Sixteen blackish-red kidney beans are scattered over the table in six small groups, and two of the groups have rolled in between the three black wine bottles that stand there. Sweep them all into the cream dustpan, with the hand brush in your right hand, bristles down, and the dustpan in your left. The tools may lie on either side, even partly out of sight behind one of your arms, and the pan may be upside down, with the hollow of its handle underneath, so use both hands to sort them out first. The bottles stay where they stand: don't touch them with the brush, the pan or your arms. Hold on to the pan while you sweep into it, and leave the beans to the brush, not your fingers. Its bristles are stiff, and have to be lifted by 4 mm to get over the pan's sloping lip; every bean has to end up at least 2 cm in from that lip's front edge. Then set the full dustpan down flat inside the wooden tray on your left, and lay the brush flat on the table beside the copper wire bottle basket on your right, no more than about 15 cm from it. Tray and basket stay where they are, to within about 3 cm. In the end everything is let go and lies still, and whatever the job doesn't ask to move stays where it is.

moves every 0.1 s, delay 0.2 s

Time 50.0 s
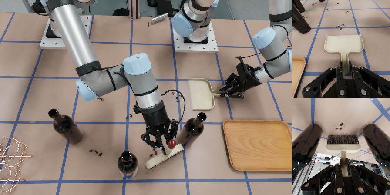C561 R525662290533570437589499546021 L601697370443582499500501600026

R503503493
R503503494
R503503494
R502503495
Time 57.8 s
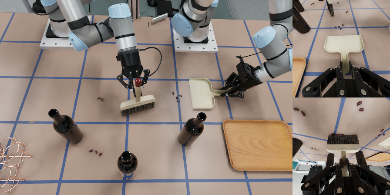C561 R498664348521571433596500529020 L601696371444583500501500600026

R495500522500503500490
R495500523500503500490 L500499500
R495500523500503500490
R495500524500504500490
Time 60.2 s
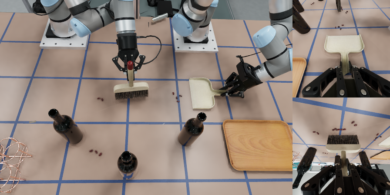C561 R491660362508571430599500511020 L601695371445583500501500600026

R491501479500509501490
R490501478500510501490
R490501477501510501490
R490501477501510500490
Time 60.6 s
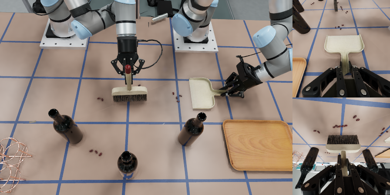C561 R489660357502571429600500503020 L601695371445583500501500600026

R492501481501508500490
R492501481500508500490
R492501481500509500490
R491501480500509500490
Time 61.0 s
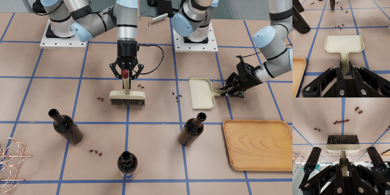C561 R487660352498571430600500496020 L601695371445583500501500600026

R491501478500510501490
R490501477500510501490
R490501477500510501490 L500501500
R492502481500508500490
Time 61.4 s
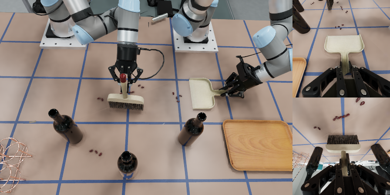C561 R485660347492571430599500489020 L601695371445583500501500600026

R492502481500509500490
R492502481501509500490
R491501480501509500490
R490501478501510500490
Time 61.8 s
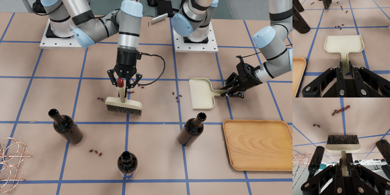C561 R483660342487571430598500481020 L601696371445583500501500600026

R490501478500510501490
R490501477500510501490
R492501481500508501490
R491501481500508500490
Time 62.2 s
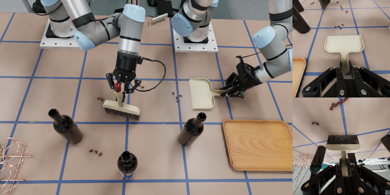C561 R481660337482571432596500473020 L601696371445583500501500600026

R491501481500507500490
R490501480500508500490
R490502478500508500490
R489502478501508500490
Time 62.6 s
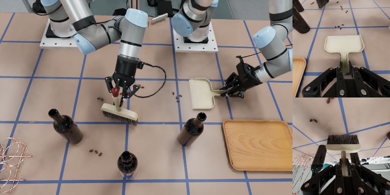C561 R479660332477571433594499467020 L601696371445583500501500600026

R489502477501508501490
R489502477501508501490
R491501481500506501490
R491501481500506500490 L500501500
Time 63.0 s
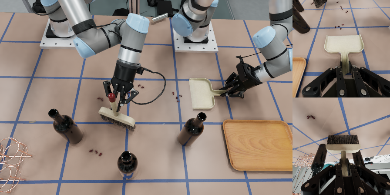C561 R477660327473571435592500461020 L601696371445583500501500600026

R490501481500505500490
R489502480500505500490
R489502479500505500490
R488502479500505501490
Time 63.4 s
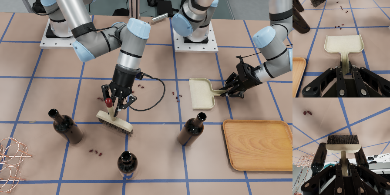C561 R475659323470571436590499457020 L601696371445583500501500600026

R488502478500505501490
R488502478501504501490
R490502481501504500490
R490502481
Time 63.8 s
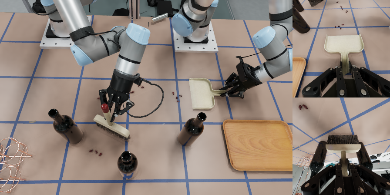C561 R472660317467571437588500453020 L601696371445583500501500600026

R489502481
R489502481
R488503480500501500490
R488503479
